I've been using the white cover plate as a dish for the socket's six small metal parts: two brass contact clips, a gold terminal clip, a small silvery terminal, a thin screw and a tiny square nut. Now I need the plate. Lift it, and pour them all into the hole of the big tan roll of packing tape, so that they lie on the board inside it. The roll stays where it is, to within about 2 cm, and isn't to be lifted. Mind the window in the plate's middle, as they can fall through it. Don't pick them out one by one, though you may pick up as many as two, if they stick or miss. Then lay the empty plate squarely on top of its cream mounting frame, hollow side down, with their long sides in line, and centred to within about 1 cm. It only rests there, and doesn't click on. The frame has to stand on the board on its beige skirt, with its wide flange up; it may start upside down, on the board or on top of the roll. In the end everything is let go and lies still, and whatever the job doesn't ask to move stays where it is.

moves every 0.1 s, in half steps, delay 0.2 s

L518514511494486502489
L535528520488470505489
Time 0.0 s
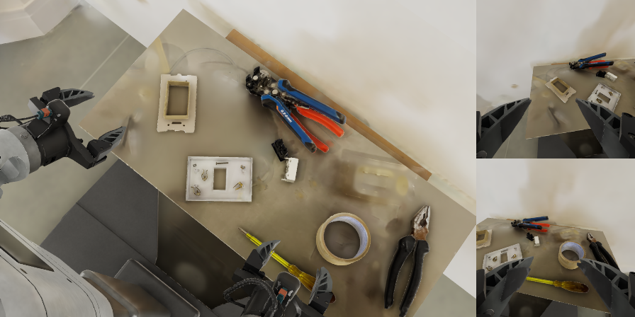C575 R525742275541558571587498451079e468657173 L444744337558559556569500428079e363658255

L552530524487464503494
L552532524487464503500
L550532525487466506500
L552532524487466506500
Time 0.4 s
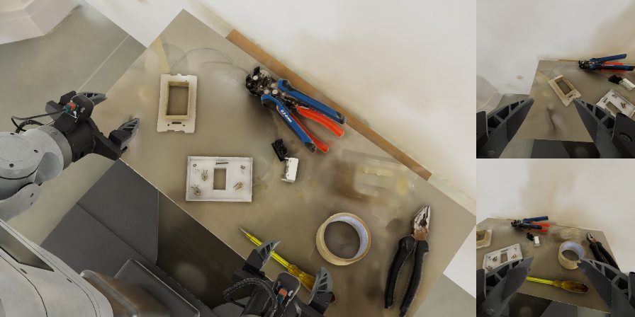C575 R525742275541558571587498451079e468657173 L450749340544566561583498444069e374664253

L552532527487464503500
Re500500500 L533520514491480502500e556522513
L530520517491480502500
Re500500500 L516516510495486504500e530514519
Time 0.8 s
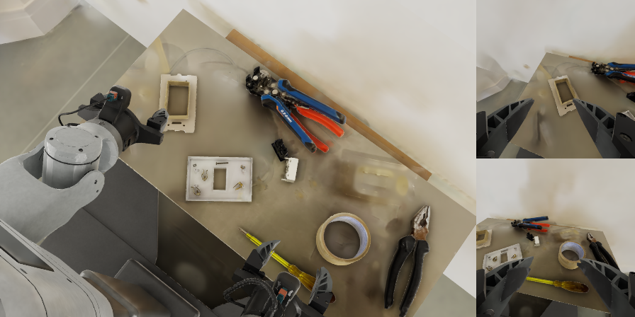C575 R525742275541558571587498451079e468657173 L459756345526573563594497465069e392671253

Re500500500 L518504506e504510520
Re500500500 Le481506518
L516512507494488502500
Re500500500 L516510507496488501500e524510519
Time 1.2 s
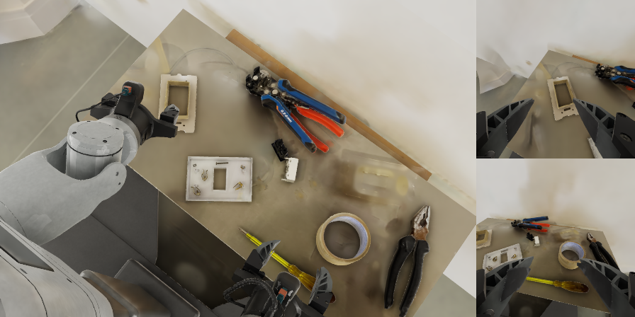C575 R525742275541558571587498451079e468657173 L461758347520575563596497473069e397674257

Re500500500 L517502504e501508520
L509512508497492503500
Re500500500 L512510505497492503500e518508519
Re500500500 L511502504e500506518
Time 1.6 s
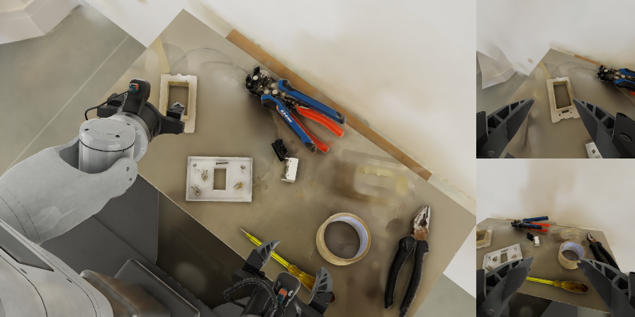C575 R525742275541558571587498451079e468657173 L463760348514577562598498480069e399676261

L510508505497494503500
L512508505497492503500
Re500500500 L511502504e506504513
L505508506496494501500
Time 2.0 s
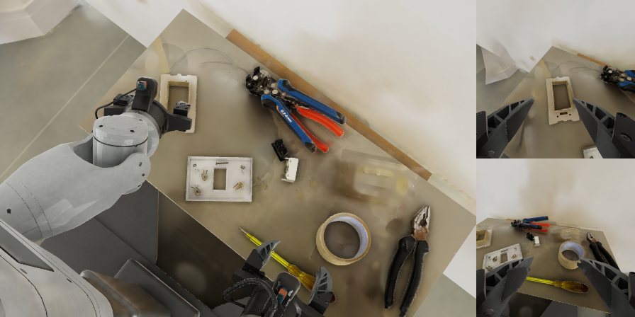C575 R525742275541558571587498451079e468657173 L465761349511578561599498484069e401677263

Re500500500 L507506505e506506516
L512506505498492501500
L510508505498490501500
Re500500500 L511504504e510504515
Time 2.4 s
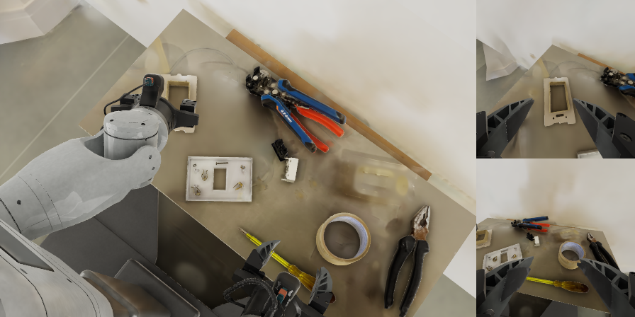C575 R525742275541558571587498451079e468657173 L466762350508580560599499488069e404678266

L505504506498496501500
L507506505498496504500
L511506504498494501500
L510506505497494500500
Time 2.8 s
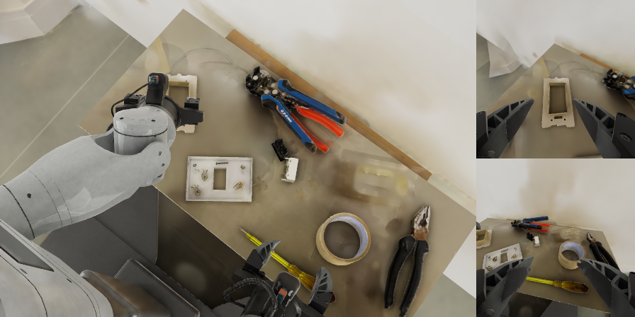C575 R525742275541558571587498451079e468657173 L468764350504581559600500493069e407678269

Re500500500 L503506503e503504516
L505504503498496501500
L505504503500496503500
L507502502
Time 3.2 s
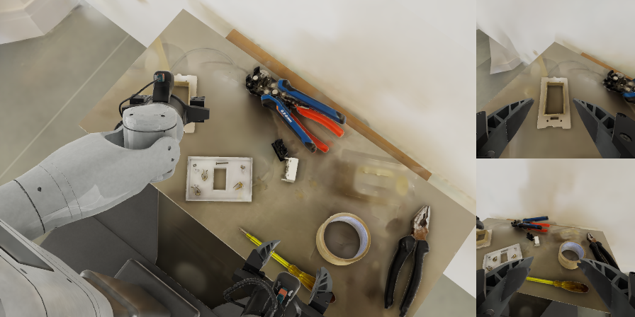C575 R525742275541558571587498451079e468657173 L469765351502582558600500497069e409679271

hold
hold
hold
L500514506
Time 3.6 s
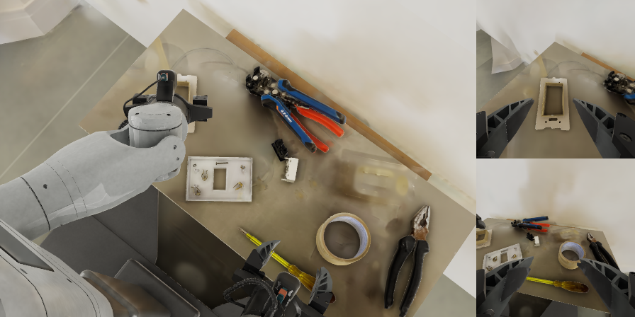C575 R525742275541558571587498451079e468657173 L470765351501582558600500498069e411679272

L502526509
L502528509
L501520507499502498500
L500514506
L498514507
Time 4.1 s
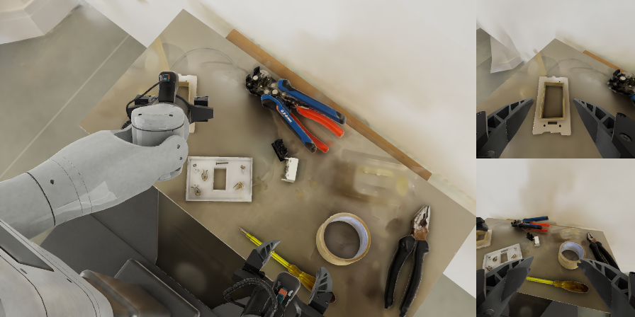C575 R525742275541558571587498451079e468657173 L471769352501582558600500498069e412679274

L500512506
L500512506
L501510504
L501510504
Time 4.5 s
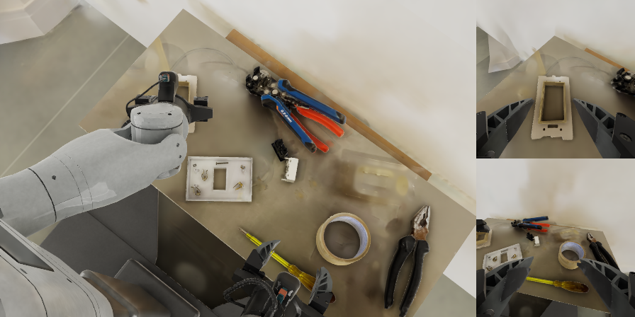C575 R525742275541558571587498451079e468657173 L470772353502582557600500497069e413679276

L501510504
L500506503
hold
hold
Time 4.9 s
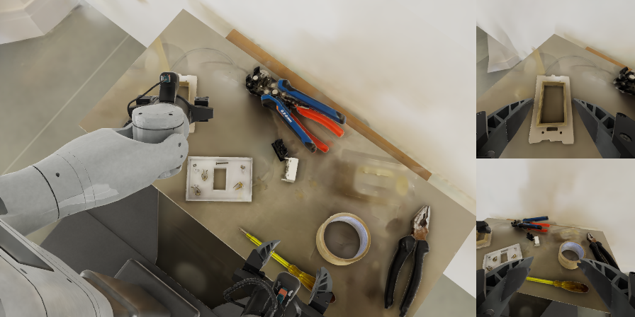C575 R525742275541558571587498451079e468657173 L470774354502582557600500497069e414679277

hold
L500500503500500500460
L500500503500500500460
L500500500500500500460
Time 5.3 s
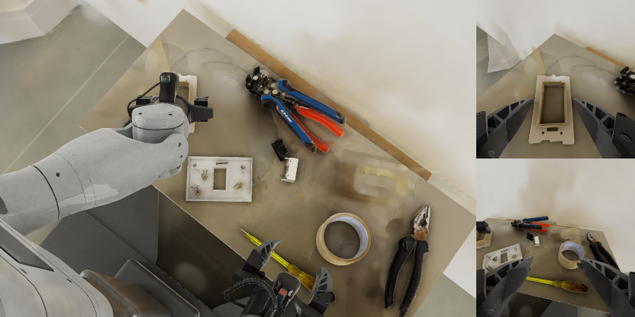C575 R525742275541558571587498451079e468657173 L470774354502582557600500497056e414679277

L500502500500500500460
L500502500500500500460
L500500500500500500460
L499500498
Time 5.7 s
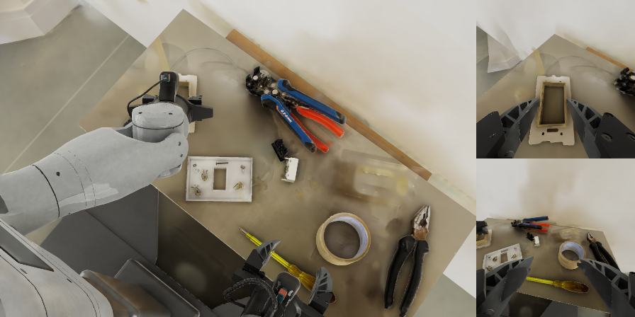C575 R525742275541558571587498451079e468657173 L470774354502582557600500497046e414679277

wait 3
R493502511508500512460 L503472495498502494490
R487504522512500524460 L506442492495504488490
R494502518510500518472 L506442498499502490490
R494502521513500521490 L510460494496506480490
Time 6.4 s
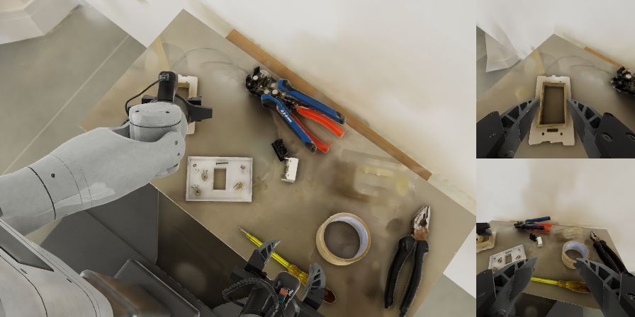C575 R523742276537558573587506451057e468658173 L471771353505583556600497496046e411679276

R488504526516500528500 L519472482490510469490
R491504529517500530500 L513474481489510465490
R489506530517500533500 L516474481489510465490
R489506530517500533500 L511476482489512465490
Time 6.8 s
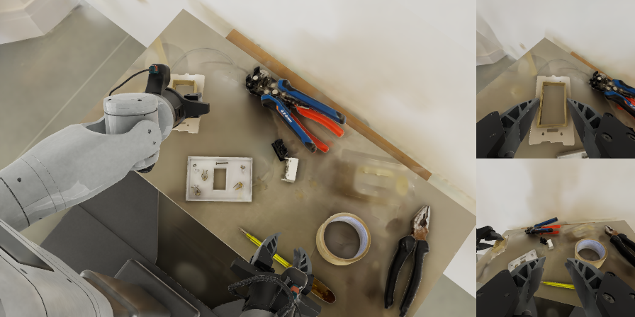C575 R520742282524555580583530454038e470661176 L475762349526583549597476491046e402679271

R489504530519500531500 L514474483489512465490
R489506530519500531500 L511476482488510468490
R489506530516500531500 L516476481487510466490
R488506532516500531500 L514478483489512465490
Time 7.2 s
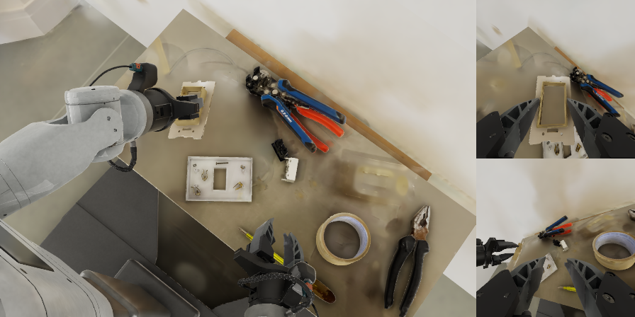C575 R516743288511548587573556460038e473665180 L479758345550578538586451486046e393677269

R488504532519500531500 L513478484490512467490
R488506532517500533500 L512482480488510468490
R486506533517500533500 L513482478487510466490
R484506534519500534500 L513482478487512466490
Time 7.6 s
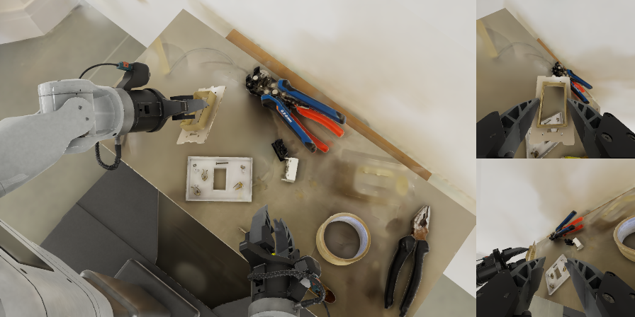C575 R513744293501539592560573468038e475669185 L483753341570566528571431485046e387677271

R483508533519500534500 L513482481487512466490
R484506534517500533500 L516480481487512466490
R483506536517500533500 L517482480487512466490
R484504537517500533500 L519482479487512466490
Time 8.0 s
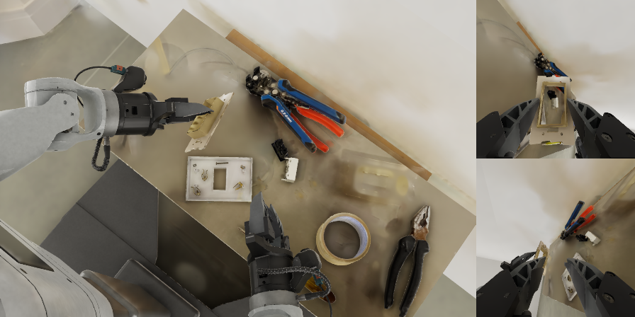C575 R510745299493526596539589479038e479673193 L486748336587547516549414487046e384676276

R483506538517500533500 L519482479487512466490
R481504542519500531500 L519482479487512466490
R478506545519500534500 L519482479487512466490
R486504530510500521500 L511492488493508482490
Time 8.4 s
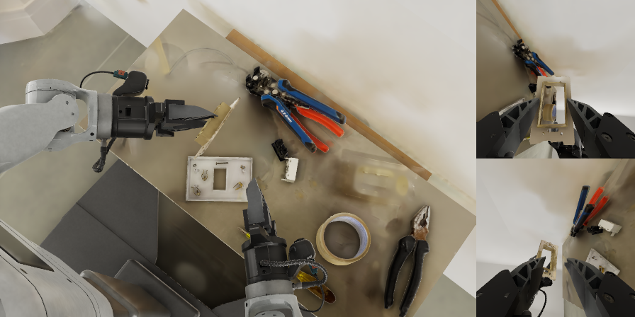C575 R506745306489511599517598491038e482677203 L490743332597524505525403492046e385677283

R488502529504498507500 L508498494496504493490
R486500527504500505500 L508492494497504490490
R483500530504500505500 L509494492495504488490
R487500524 L508496494498504491490
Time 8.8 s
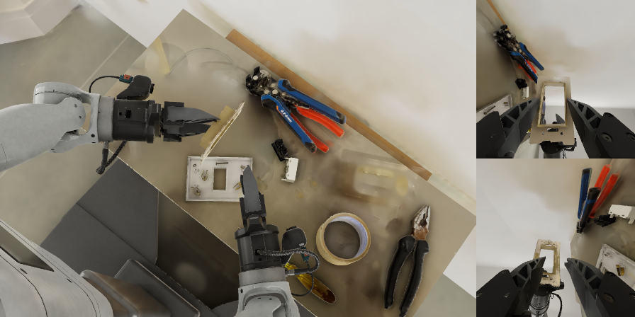C575 R503746312488503599504600498038e485679213 L491741329599511499511401497046e388678288

R491498521503500503500 L506496495499504493490
R491500518 L507496496498502494490
R492500515 L506498498
R492498512501498502500 L505496496499502496490
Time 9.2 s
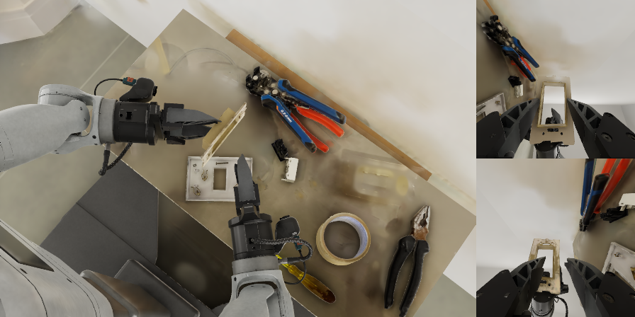C575 R500746316488501599502600500038e485680217 L492740328600504496504400499046e391679291

R493500511 L505496496
R493500511500500503500 L506498498500502497490
R493500511 L506496498499502496490
R495498507 L506498498
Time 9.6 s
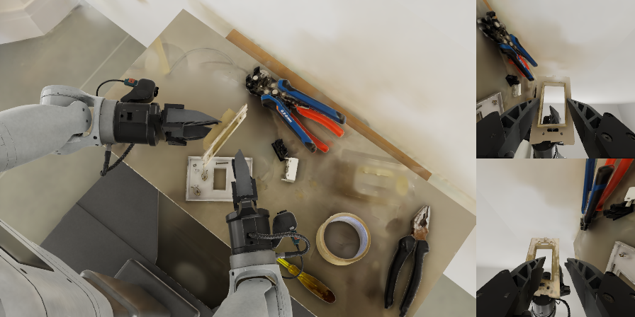C575 R499746318488500599501600500038e485680219 L493739328600502496502400500046e392679292

L504500499
hold
hold
hold
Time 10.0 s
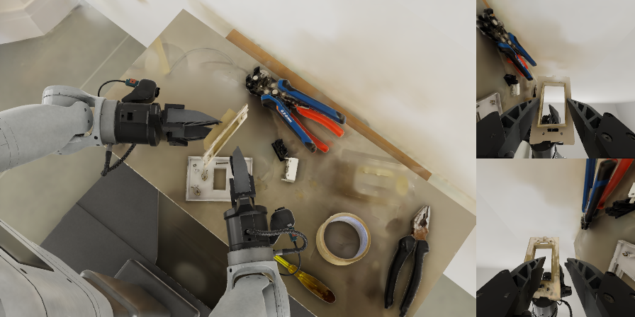C575 R499746319488500599500600500038e485680220 L493739327600500495500400500046e393679293

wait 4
R495500512503500500500
R491500523
R489500528
R493498519
R495500515
R493500514
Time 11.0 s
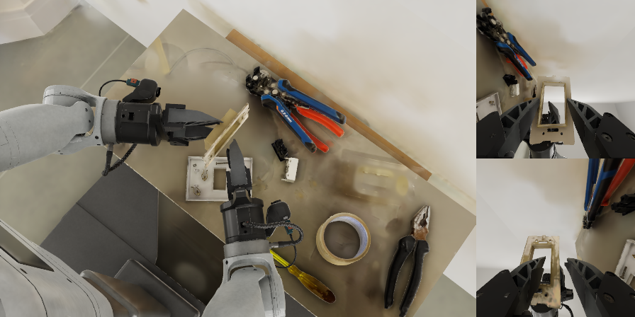C575 R497746323488499599500600501038e485680223 L493739327600500495500400500046e393679293

R493500514
R493500511
R495500510
R493500511
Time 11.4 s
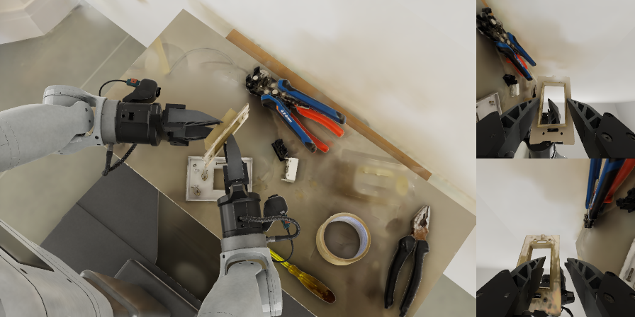C575 R496746325488499599500600501038e485680225 L493739327600500495500400500046e393679293

R495500510
R498498507
hold
hold
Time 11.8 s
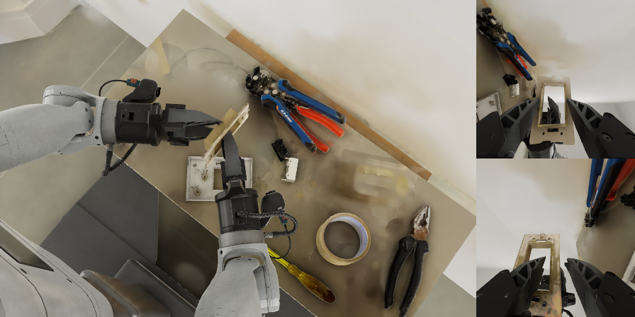C575 R495746327488499599500600501038e484680226 L493739327600500495500400500046e393679293

hold
hold
R498500501500498500462
R500500500500498500462
R500500500500500500476
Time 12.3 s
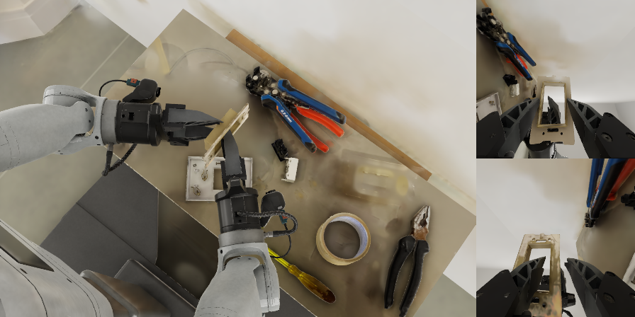C575 R495746327488499599500600501024e485680226 L493739327600500495500400500046e393679293

R502500499500500500485
R502500499500500500485
R502500499500500500485
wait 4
L500500500500500500523
L498500501500500500523
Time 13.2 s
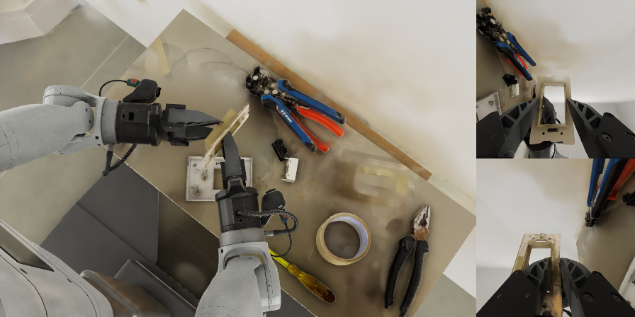C575 R495746327487499599500600501015e485680226 L493739327600500495500400500046e393679293

R513504491498498494490 L482500507500500500519
R525504484497498490490 L466500513
R516510494492494481490 L448488510
R498514510488492473490 L439472505
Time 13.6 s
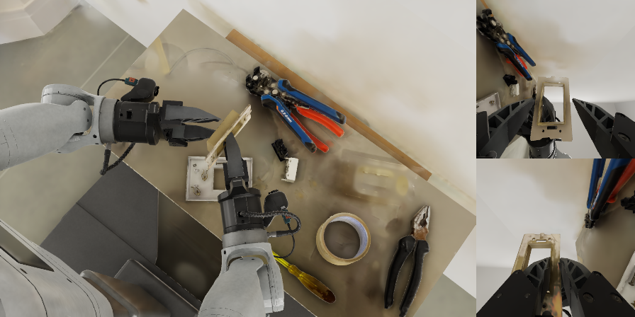C575 R497746326487500599503600500015e485680225 L491739328600500495500400500067e391679293

R493506514492494478490 L449474502
R489504512493494480490 L455466496
R488510513492494478490 L454454492
R487508516492494478490 L448448489
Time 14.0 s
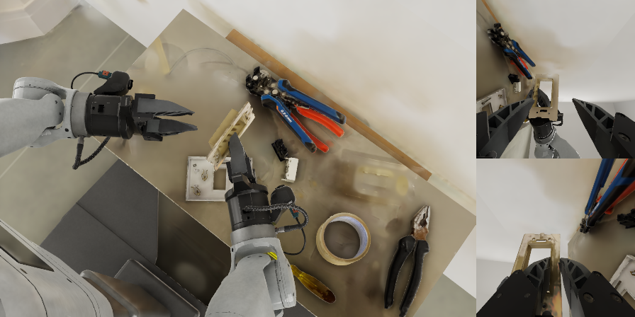C575 R498749327483511598521598493015e485680222 L480733329600500495500400501067e380676289

R487508516491492477490 L450448487
R489506518491492477490 L448446489
R489506518492494478490 L448448489
R486510520489492472490 L469470492
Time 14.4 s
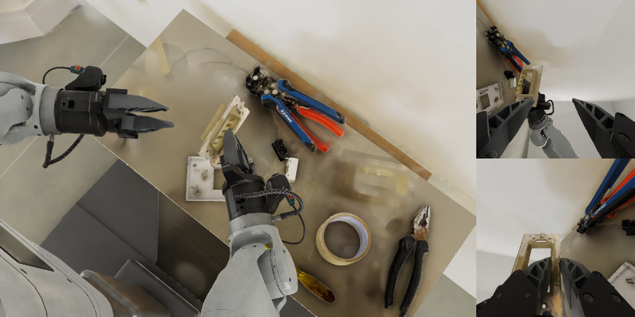C575 R496751330481520596535593488015e485680221 L472724327600500495500400501067e371672284

R483514523486490468490 L489492496
R481508527487490466490
R481508527487490466490 Le491494511
R481510527487490466490 Le489494512
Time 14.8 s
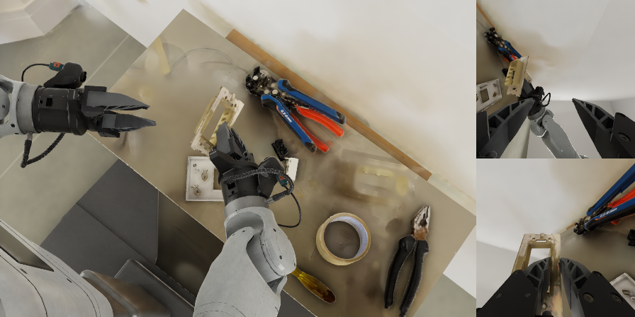C575 R494754334482535592558579481016e484680220 L466719326600500495500400500067e365668281

R482510528487490466490
R482508531487488466490
R483504533487488466490
R483506533487490466490
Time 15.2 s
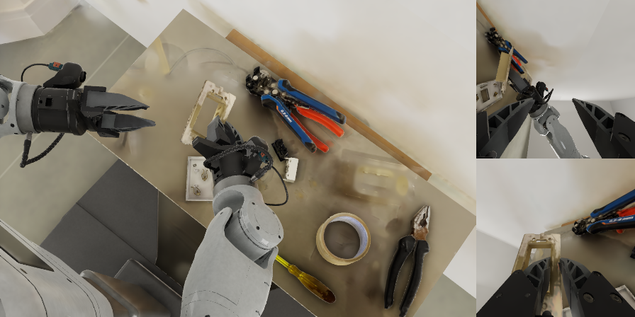C575 R491758339486549586577560478016e483680222 L466719326600500495500400500067e364667282

R482506531488490468490
R479508531488488468490
R482510531487488466490
R482510531486490465490
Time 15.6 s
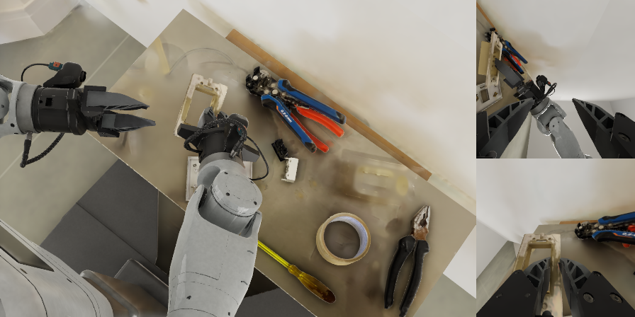C575 R489761344494560580591537479016e482680226 L466719326600500495500400500067e364667283

R482510531487490466490 Le492496509
R481520530487488469490 Le493496511
R484526527488490471490
R488520520492494481490
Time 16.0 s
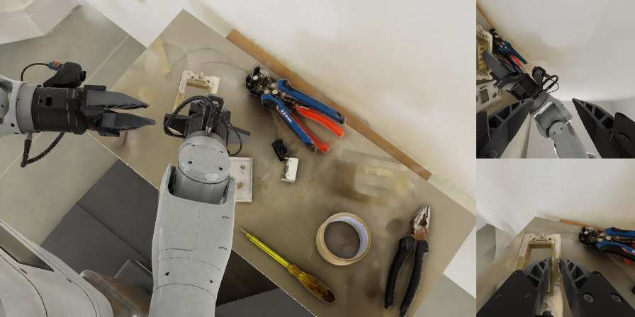C575 R487764348503568574597514483016e481679233 L466719326600500495500400500067e363667283

R490516513498496491490
R498518507
R498520501
R498514504
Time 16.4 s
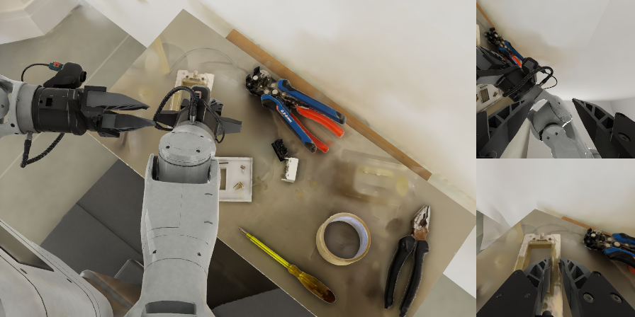C575 R485769351509570571599502486015e480677241 L466719326600500495500400500067e363667284

R498510504499500498490
R500508506
R500508506
R501508504
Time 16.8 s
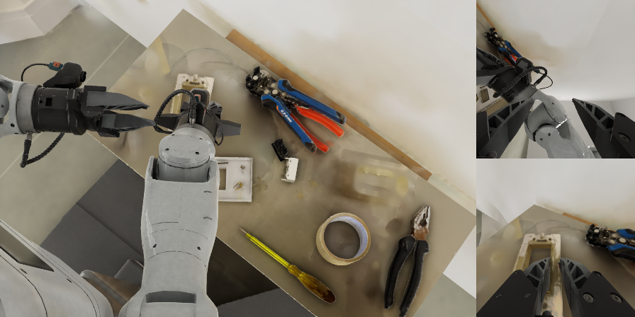C575 R485772351509571570599501486015e481677244 L466719326600500495500400500067e363667284

R500508503
R500504503
R498500504
R500498506
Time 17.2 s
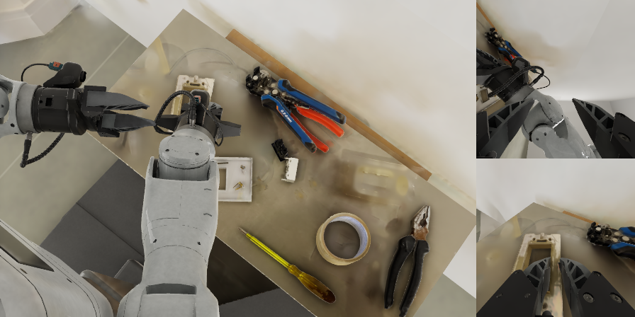C575 R485774351509571570599501486015e481676245 L466719326600500495500400500067e363667284

R498498504
R500498503
R500498503
hold
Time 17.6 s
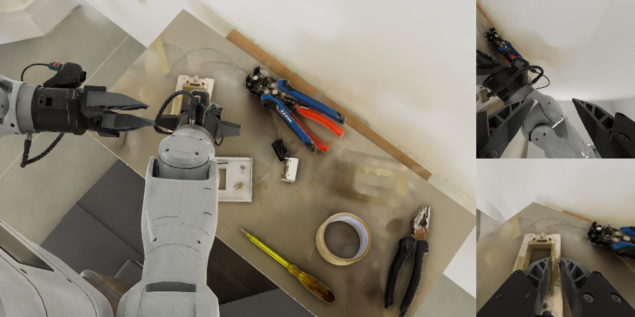C575 R485773351509571570599501486015e481676246 L466719326600500495500400500067e363667284

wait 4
R500500500499500498523
R500498500499500498523
R498484494500500500519
R497470487
R493462461500498500500
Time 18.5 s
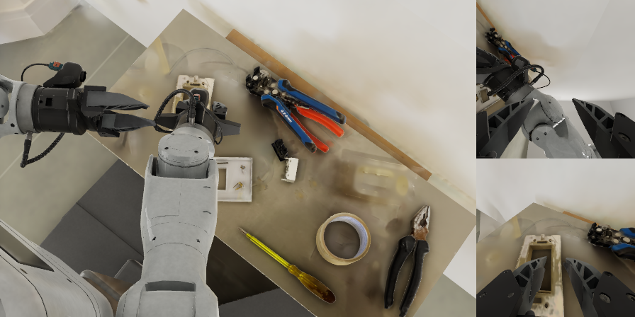C575 R485772352509571570599501486037e480677243 L466719326600500495500400500067e363667284

R488456442502496499500
R483478428503494500500
R476500423504492502500
R479510420503492500500
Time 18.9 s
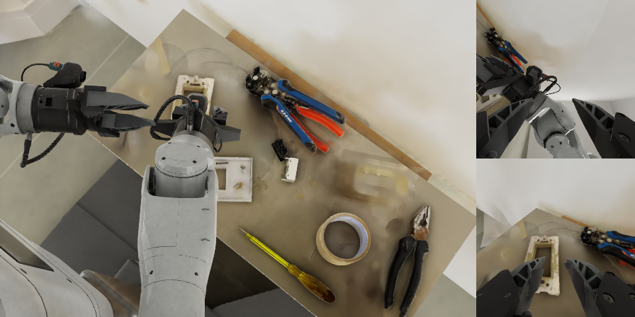C575 R484765344508570571599500488038e480679231 L466719326600500495500400500067e363667284

R479510420504494499500
R478508422504494499500
R478510424502494499500
R484506450
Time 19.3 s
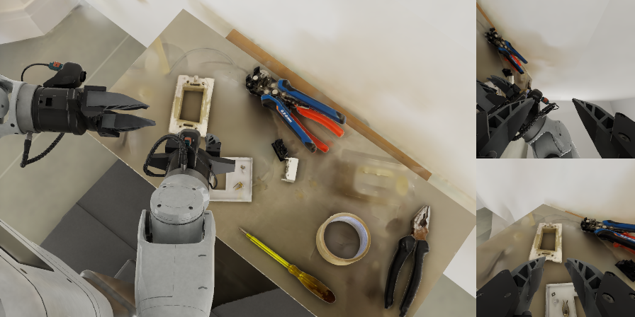C575 R481765328505566575600501493038e480679215 L466719326600500495500400500067e363667284

R488506461500496500500
R490502464501496502500
R489506459500496500500
R490504467
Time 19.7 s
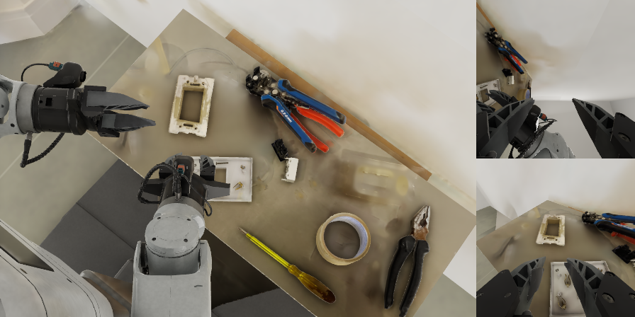C575 R479766320503565576600501496038e481678207 L466719326600500495500400500067e363667284

R491504474500496500500
R493502480
R493502482
R493502485
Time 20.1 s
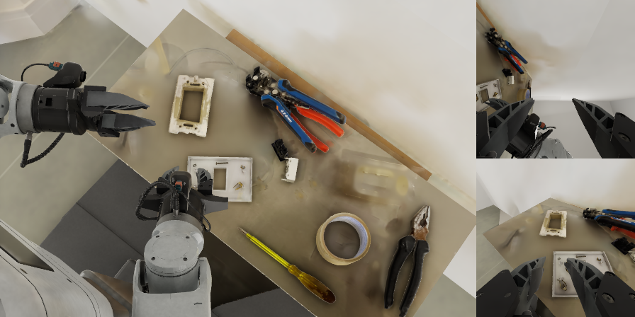C575 R478766315502565576600501497038e481677203 L466719326600500495500400500067e363667284

R493502485
R495502485502498499500
R495502485
R495504485
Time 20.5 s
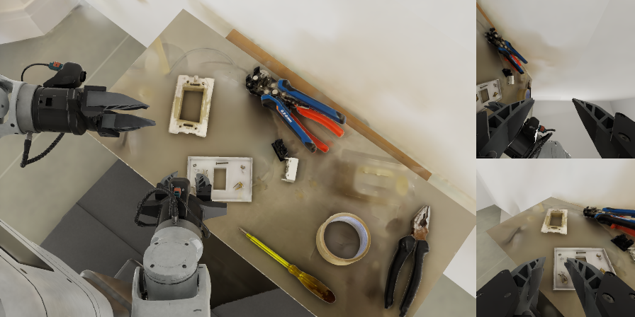C575 R477766313501564577600500498038e481676201 L466719326600500495500400500067e363667284

R495502491
R495500497
R496500498
R496502495
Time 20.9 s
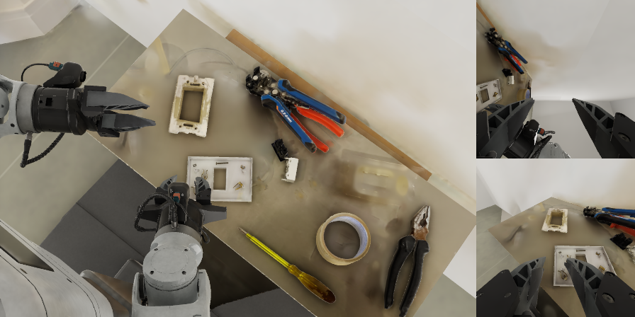C575 R477767312501564577600500498038e481676200 L466719326600500495500400500067e363667284

R496502495
R497502497
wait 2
R500514506500500500476
R501526510500500500476
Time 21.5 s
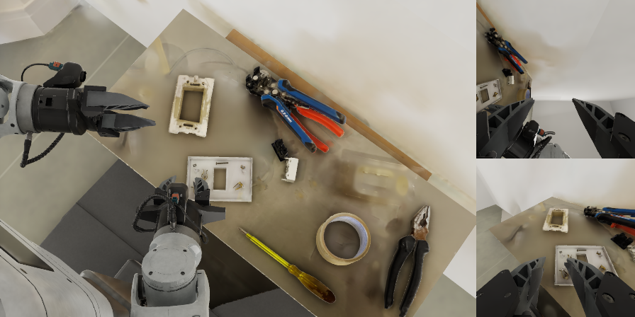C575 R476767312501564577600500498038e481676200 L466719326600500495500400500067e363667284

R502526514500500500486
R502518512
R502514512
R501512510
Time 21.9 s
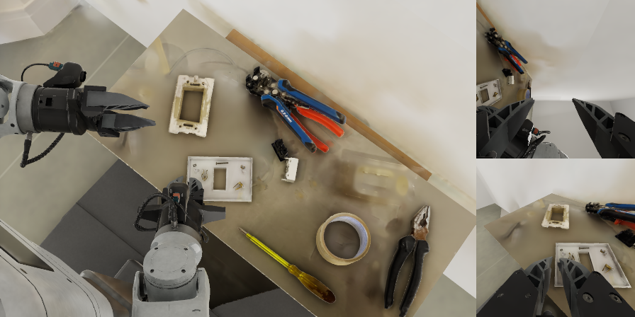C575 R477771313501565576600500498015e481677204 L466719326600500495500400500067e363667284

R501510510
R499510508
R501510510
R501508510
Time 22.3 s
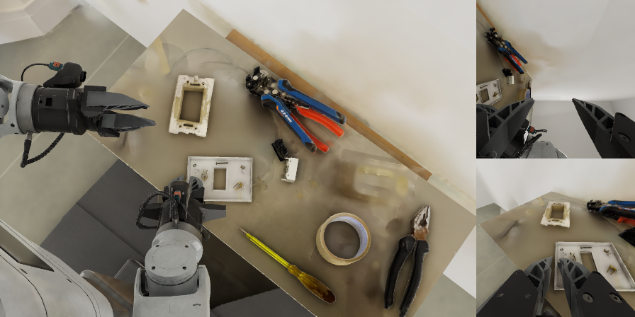C575 R477774314501565576600500498015e481678207 L466719326600500495500400500067e363667284

R501508510
R500506506
R500502506
R501498504
